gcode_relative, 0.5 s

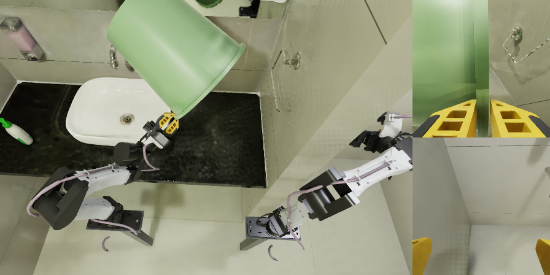R 279 -580 305, 84 3 -54, 3 -100 -2, 94. L 268 77 347, 54 -68 49, -41 -73 -55, 10. Camera -172 -35 995, 50 0 -87, 5 -100 2

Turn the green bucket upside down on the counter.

T2 G91 G1 X25.8 Y-14.6 Z-65.9 A14.0 B-1.9 C6.9 S0.0
